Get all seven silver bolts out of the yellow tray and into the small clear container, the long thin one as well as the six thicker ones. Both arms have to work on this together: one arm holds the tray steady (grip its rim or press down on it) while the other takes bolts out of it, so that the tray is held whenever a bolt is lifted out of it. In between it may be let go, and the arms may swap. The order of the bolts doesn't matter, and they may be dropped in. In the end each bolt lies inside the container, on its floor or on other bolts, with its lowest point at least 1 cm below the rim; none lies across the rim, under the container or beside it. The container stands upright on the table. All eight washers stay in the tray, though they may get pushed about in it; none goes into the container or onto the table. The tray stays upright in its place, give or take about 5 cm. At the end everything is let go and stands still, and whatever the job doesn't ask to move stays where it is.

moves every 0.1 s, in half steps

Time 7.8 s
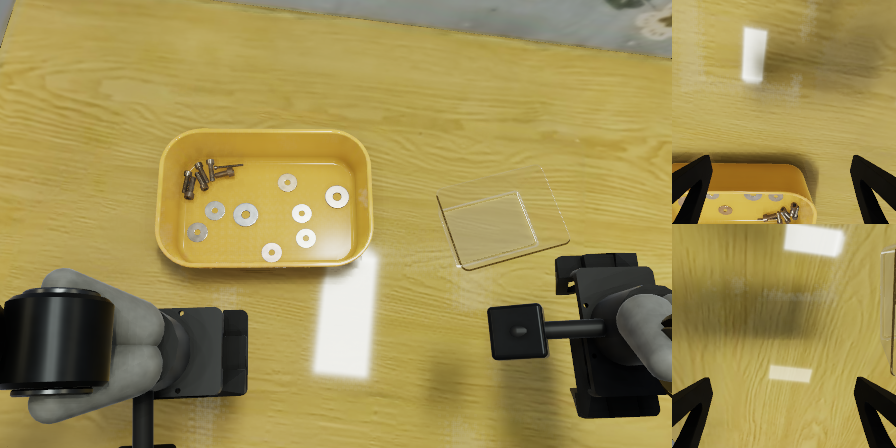C574 R564634262503600499497501600089e618545211 L471634256499600499400499495089e413557199

L500500504500498500500e500502500
L507498514502494498500e502504504
L506498530506486498500e504508508
L510498547508476498500e505514514
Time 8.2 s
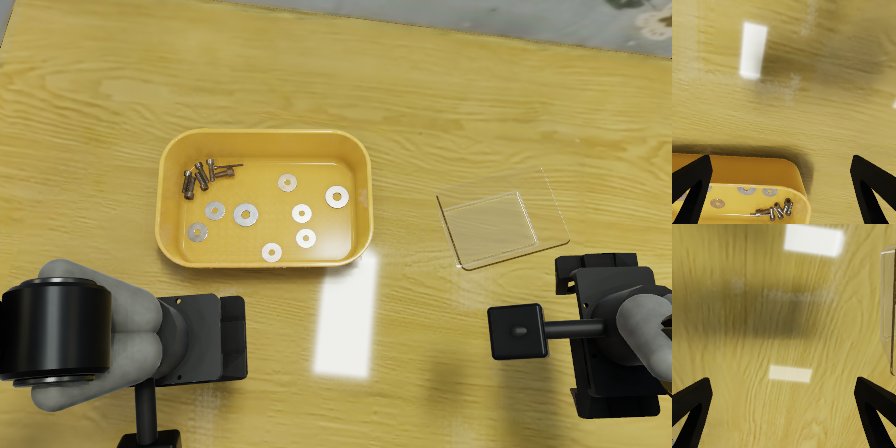C574 R564634262503600499497501600089e618545211 L470634260499600501401500488089e414558200

L513496559508470498500e507518518
L510496569510466499500e511520525
L512496571508462496500e511522527
L510496575508456496500e515524529
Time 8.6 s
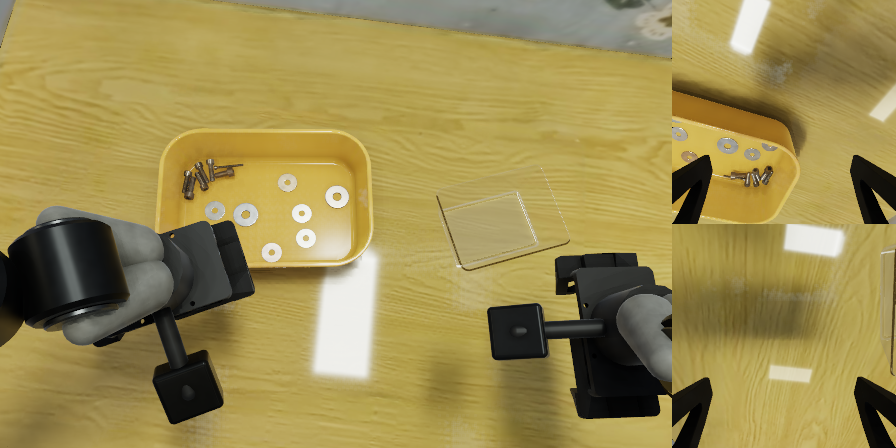C574 R564634262503600499497501600089e618545211 L469634275498600508408501461089e416562204

L510494579508452496500e516526533
L510494575506452494500e520524535
L508494573504450494500e522524537
L509494567500450494500e526522539
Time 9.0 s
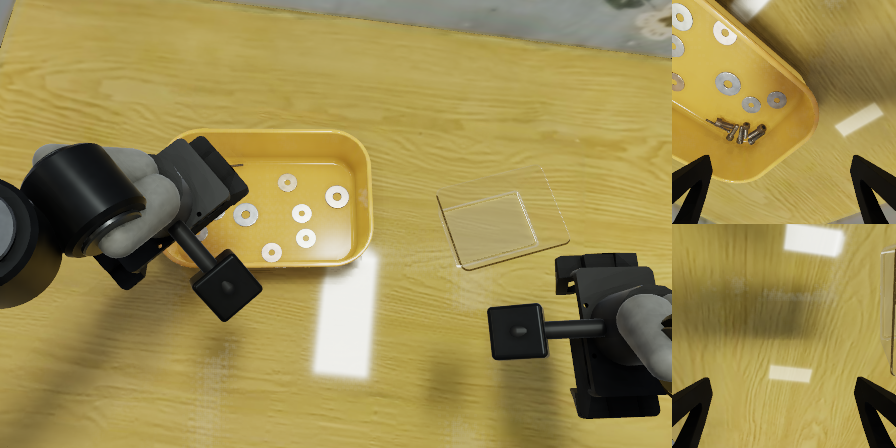C574 R564634262503600499497501600089e618545211 L468634290496599511429505430089e419567210

L513494561500450494500e528520541
L515494555498450494500e530518542
L518494547496452494500e532516542
L520494539496454492500e532514540
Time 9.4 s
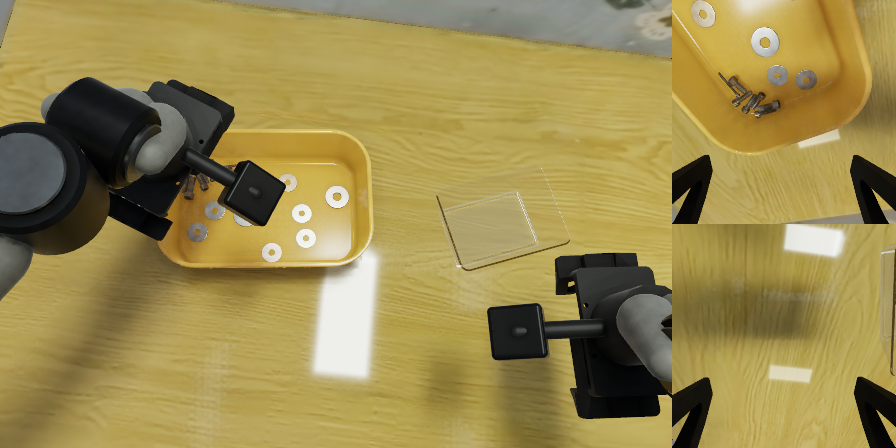C574 R564634262503600499497501600089e618545211 L467634302495600508461506408089e425570218

L522496531496456492500e532510536
L525498523494460494500e532508536
L527498519492464494500e530506534
L527496515494468494500e529504529
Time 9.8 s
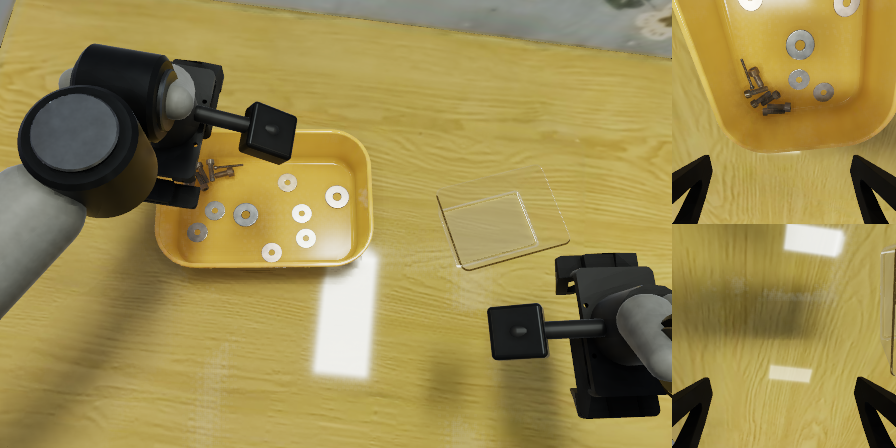C574 R564634262503600499497501600089e618545211 L468634307497600503490503401089e430572224

L528494509494474494500e525502523
L526496503494480496500e521502519
L522496503496486496500e517500515
L518496501498492498500e509500510
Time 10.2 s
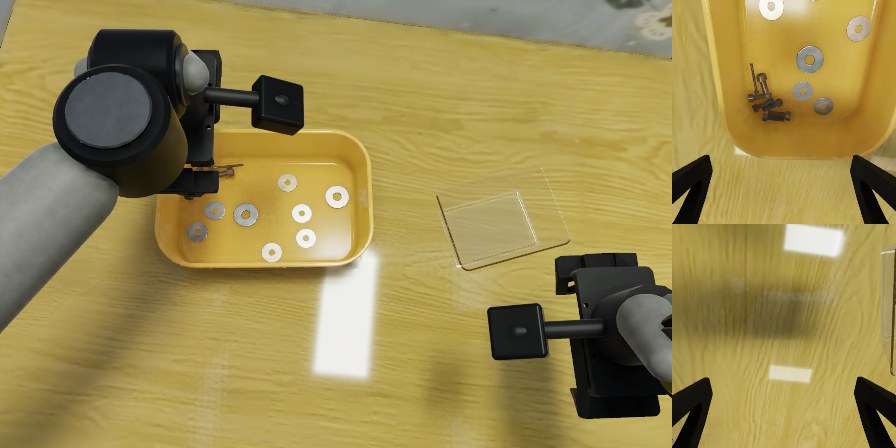C574 R564634262503600499497501600089e618545211 L470634308499600500505500400089e433572227

L514498499e506500506
L514498499
L512498499
L510496499
L510496499
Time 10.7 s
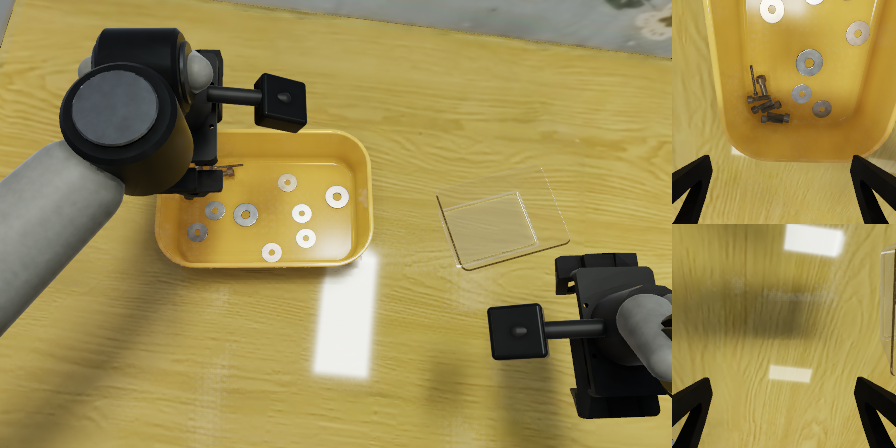C574 R564634262503600499497501600089e618545211 L471634308499600500506500400089e434572228

L510498501
L506498500
L504500498
hold
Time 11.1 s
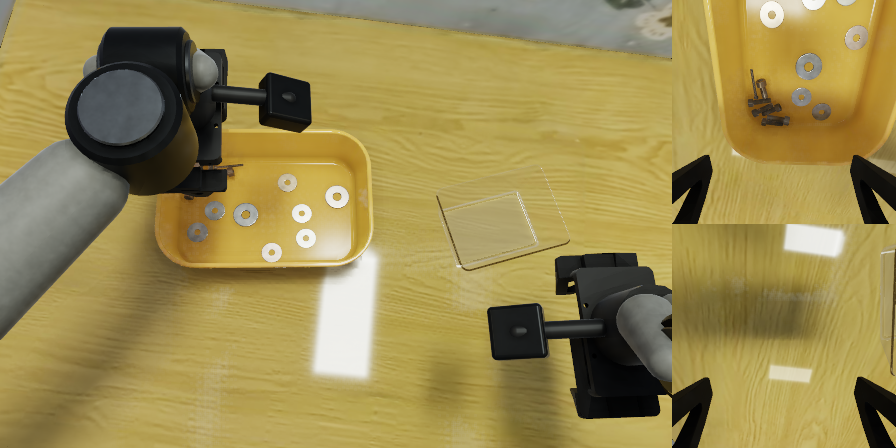C574 R564634262503600499497501600089e618545212 L472633308500600500506500400089e434572228

hold
R500502504502498500500e498502502
R497508518506492496500e495506510
R492514538514486493500e489512521
R483520553518476491500e482516533
R474520569525468487500e476518541
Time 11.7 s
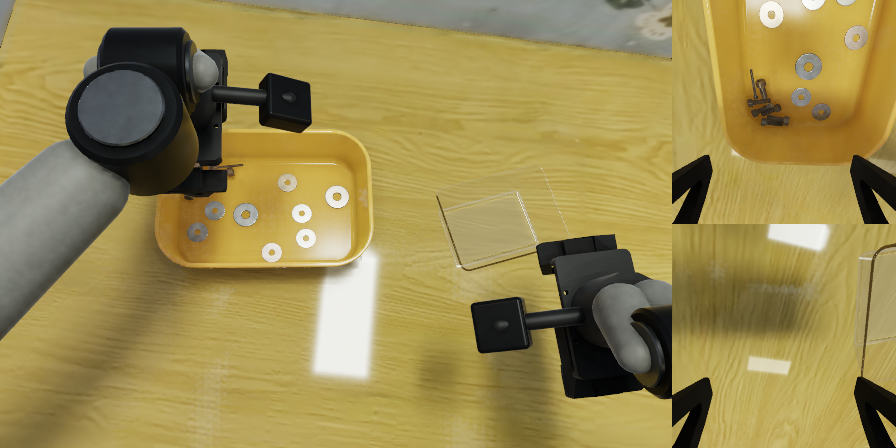C574 R563638269509599510485492598089e616548216 L472634308499600500506500400089e434572228

R468520580531462484500e467518548
R454518584535454482500e461518552
R443512587537446478500e455516554
R432508585539440474500e447514555
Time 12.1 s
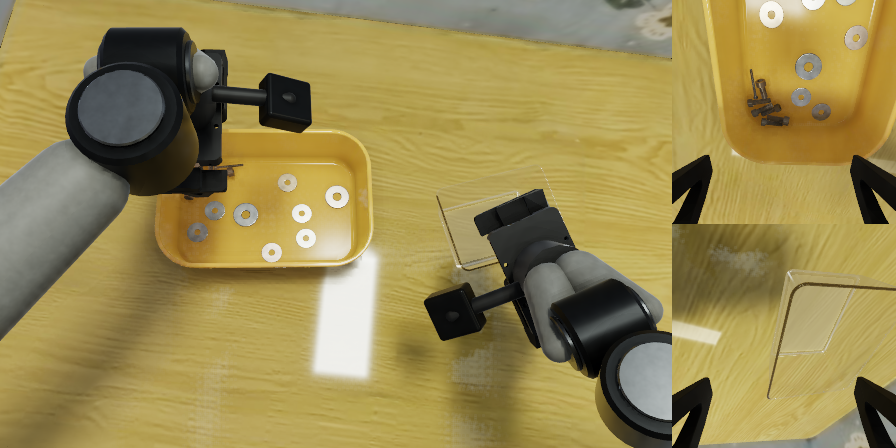C574 R555642286516591537451474583089e608551226 L472634308499600500506500400089e434572228

R422502580539436472500e441510555
R410498569537434472500e439506551
R405490563539432472500e436500547
R403488551538434470500e436498543
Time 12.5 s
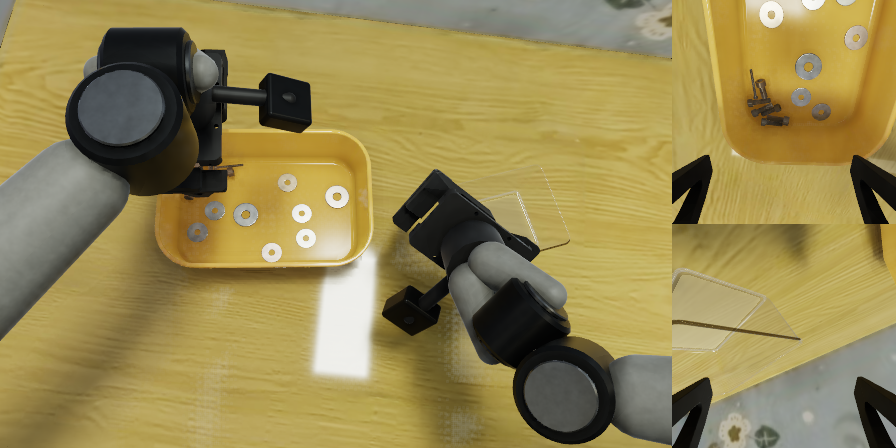C574 R538642299509574566414472543089e596553236 L472634308499600500506500400089e434572228

R408488537533438472500e440496535
R414486528529444473500e447494527
R429488518525452477500e455494522
R447490511521464483500e465494514
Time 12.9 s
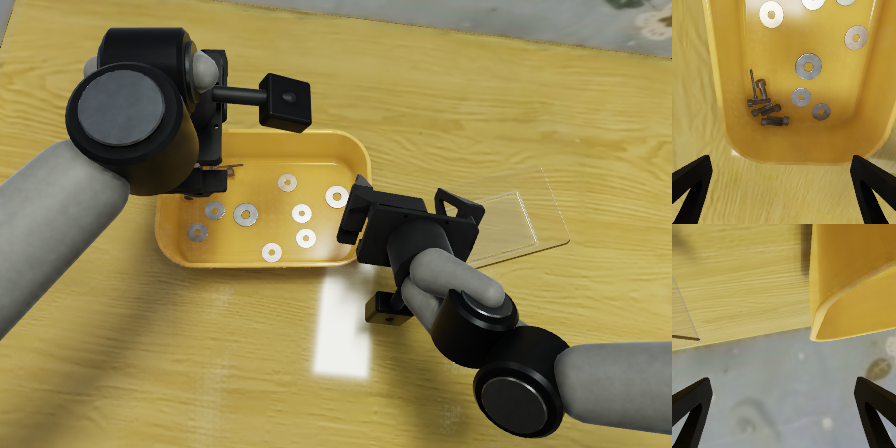C574 R523641304494559580402483505089e587552241 L472634308499600500506500400089e434572228

R468494506512478491500e478496509
R486498503504490496500e490498503
R496496504
R500498504
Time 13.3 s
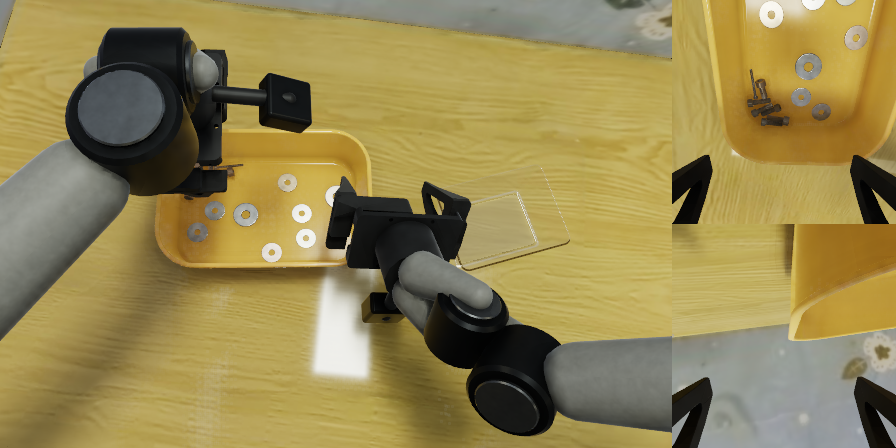C574 R520640304490557582401486498089e584552242 L472634308499600500506500400089e434572228

hold
hold
hold
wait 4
R496508502500500500460 L502508504502496498460
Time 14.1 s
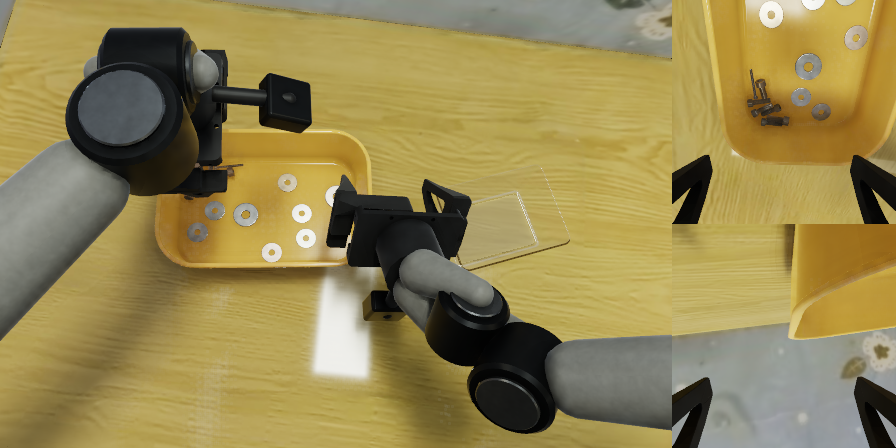C574 R520640305490557582401486498082e584552242 L472634308499600500506500400082e434573228

R494516506500500500460 L502516508502490496460
R492520504500500500461 L503518510504488496460
R492522500498500502482 L503520510504488496463e508492508
R490518499 L501514512504490496479e506484508
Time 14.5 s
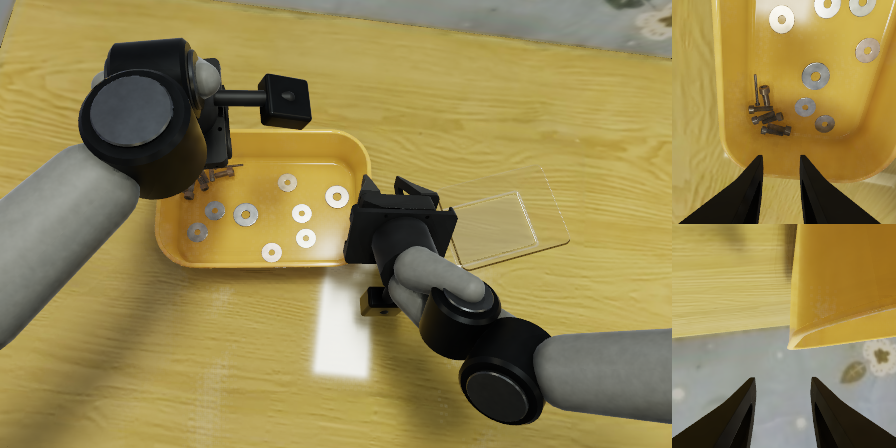C574 R519643306490556582401487497034e583554243 L472638309502600501514501401019e435573229

R492516502 L501508510504492498493
R492516500 L503504512506492498500
R494514500 L504504508504496498500
R494512498 L502506508502496498500
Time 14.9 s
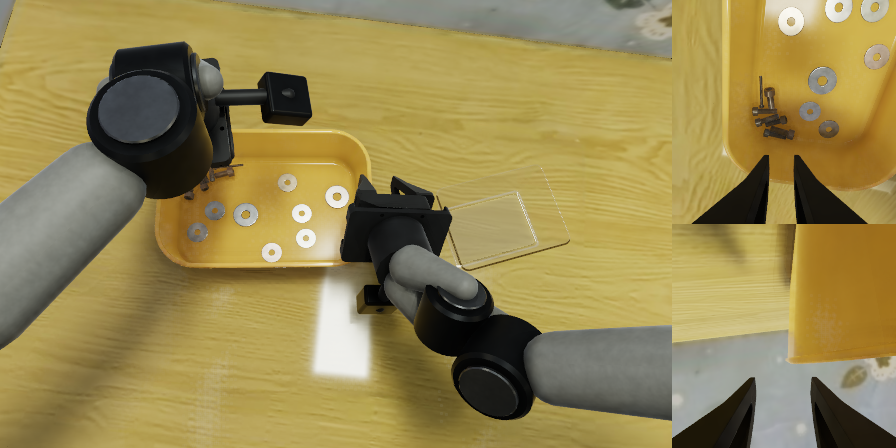C574 R519645307490556582401487497034e582556243 L473639310502600503517503402015e436573229

R494512498 L502510508502494498500
R494512498 L504510508502492496500e506498504
R496512498 L504508508504494496500e504496504
R494510498 L500506508504494498500
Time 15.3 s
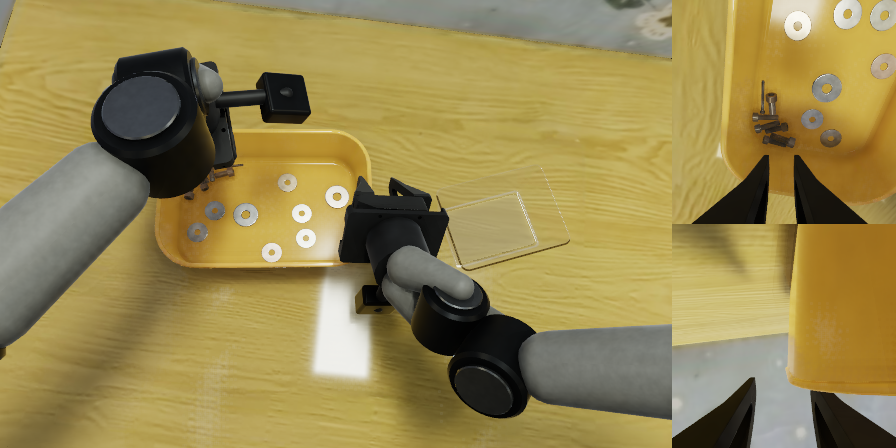C574 R518647307490556582401487497034e581558244 L473641311504600504522503402015e437573230

R494510498 L501504510504494498500
R494510498 L504508508502494498500
R496512498 L504510506502494498500
R496510498 L504510506502494498500
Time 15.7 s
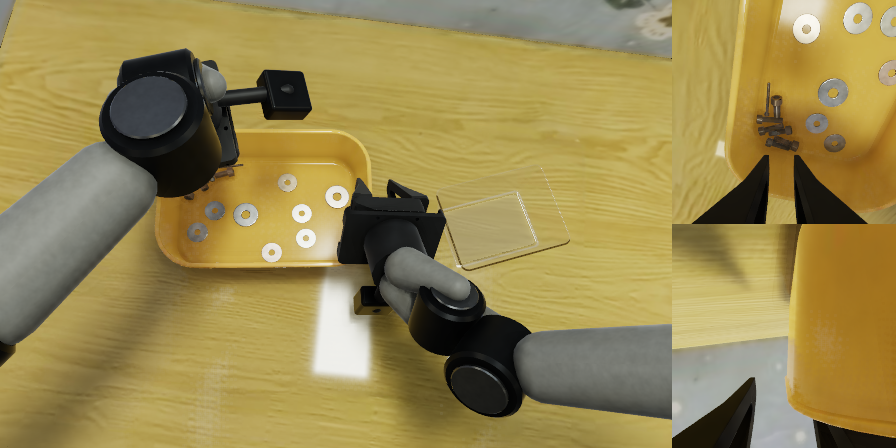C574 R518648307490556582401487497034e581559244 L473642311504600505525504403015e438574230

R494510498 L502510506502494496500
R494510500 L501508510504494496500
R494508498 L500506506502494498500
R496506498500502502466 L502504502
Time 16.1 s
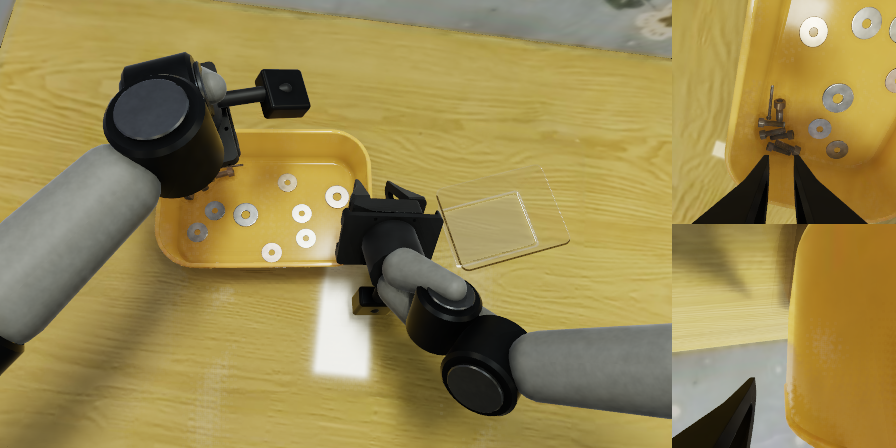C574 R518650307490556582401487497027e580560244 L473643312504600506528505404015e438576230

R496504498500502502466 L502502504
R498504498498502500481
hold
hold
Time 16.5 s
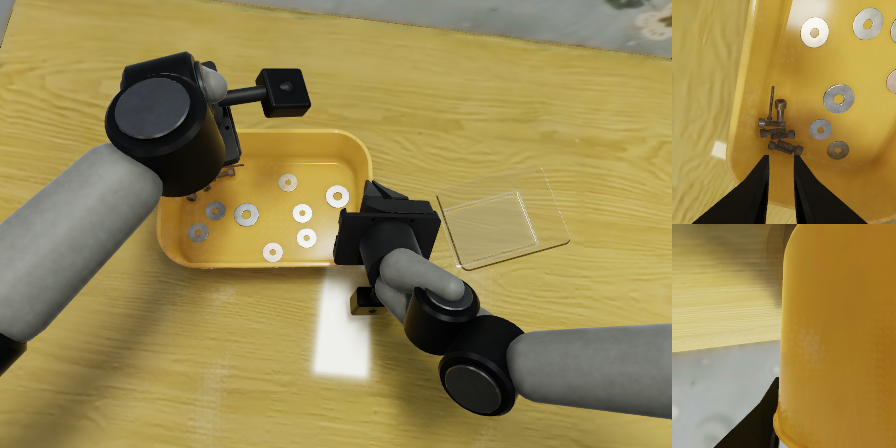C574 R517650307490556582401487497003e580560244 L473644312504600506528505404015e439576231

hold
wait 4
L500512500
L500522500
L500530498
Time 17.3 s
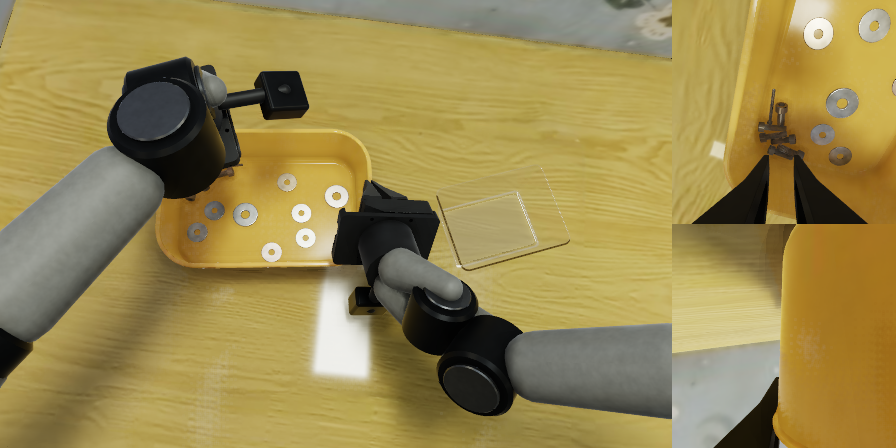C574 R517650307490557582401487497003e580560244 L473647312505600506530505405015e439577231

L500526500
L500520502
L498518502
L498516502
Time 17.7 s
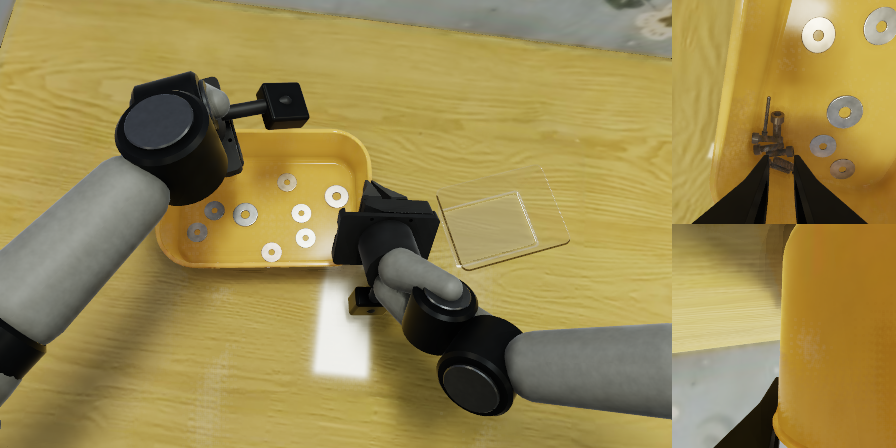C574 R517650307490557582401487497003e580560244 L473651312505600506530504405015e440580230

L498514502
L498512504
L498512504
L498512504
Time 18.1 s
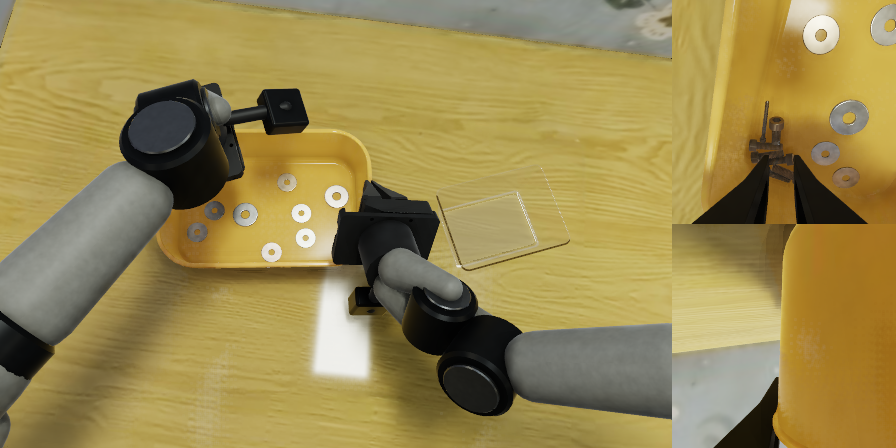C574 R517650307490557582401487497003e580560244 L473654312505600506530504405015e441581230

L498510502
L498508504
L498506504
L498508502
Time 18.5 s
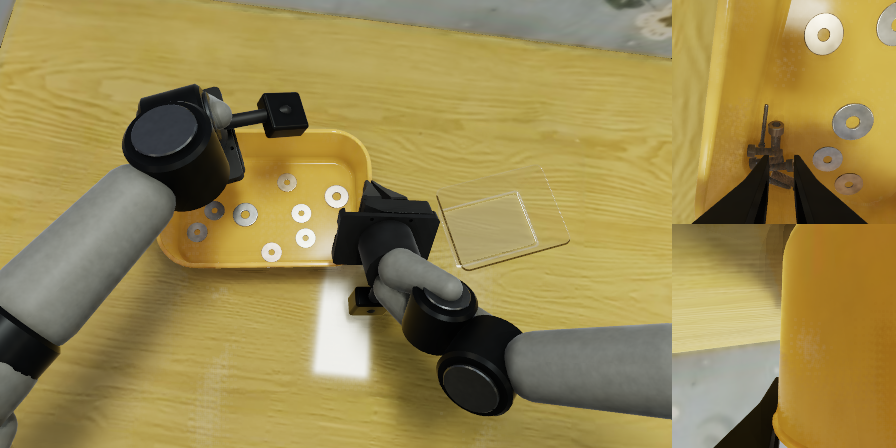C574 R517650307490557582401487497003e580561244 L473656312505600506530504405015e441582230

L498508502
L498508502
L496508504
L498508504
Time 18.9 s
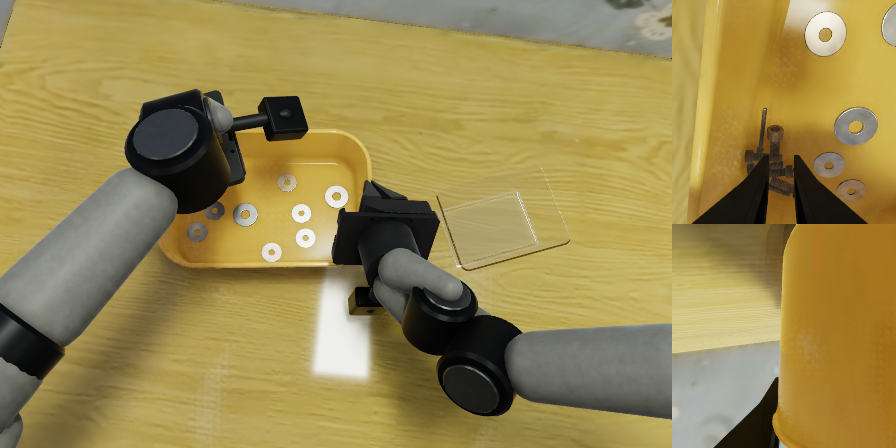C574 R517650307490557582401487497003e580561244 L473658312505600506530504405015e442583230

L498508502
L500508502
L498506504
L498502504
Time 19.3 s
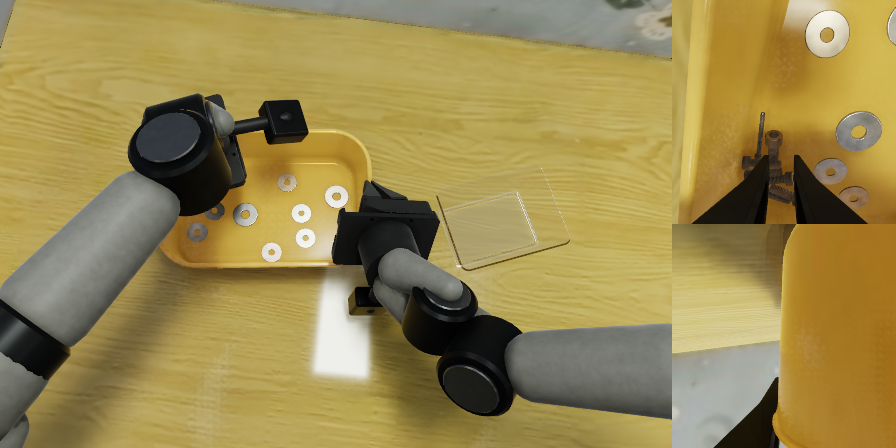C574 R517650307490557582401487497003e580561244 L473659312505600506530504405015e442584230

L498500504
L498498504
hold
hold
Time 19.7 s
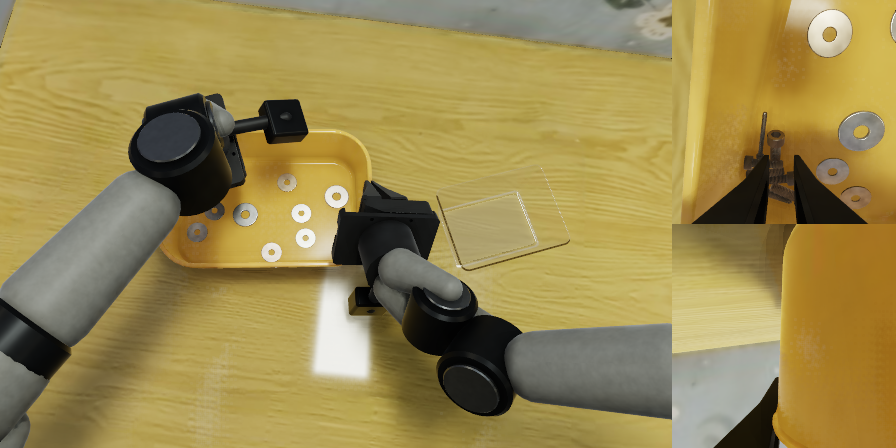C574 R517650307490557582401487497003e580561244 L473659313505600506529504405015e443584230

hold
L498504500
L500506500
L500510500
